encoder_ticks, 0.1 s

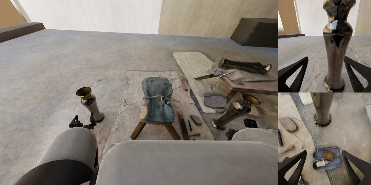R joints 38 21 54 -128 10 68 -31, 279 -524 132, 46 -24 -85, -41 -91 4, 89. L joints 37 14 25 -95 24 -39 -19, 402 414 169, 96 22 18, 23 -97 0, 90. Torso joints 19. Base. Camera 64 60 731, 70 0 -71, 0 -100 1
2480,2286,2663,594,2160,2818,1694,89,2472,2209,2330,962,2324,1604,1833,90,19,0,0,2048

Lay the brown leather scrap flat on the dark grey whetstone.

2486,2360,2643,624,2158,2868,1656,90,2472,2209,2330,962,2324,1604,1833,90,19,0,0,2048
